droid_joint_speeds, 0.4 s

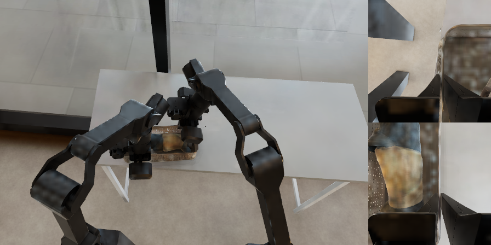R joints 28 137 117 -65 -24 -70, 396 40 93, -11 40 -91, 99 16 -5, 2. L joints -22 103 67 -59 -6 -122, 281 151 90, -2 12 -99, 99 17 0, 2. Camera -49 0 919, 49 3 -87, 9 -100 1

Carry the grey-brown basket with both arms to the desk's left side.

[0.03, -0.23, -0.39, 0.33, 0.06, 0.43, 1.00, 0.15, 0.02, 0.06, 0.01, -0.02, 0.52, 1.00]
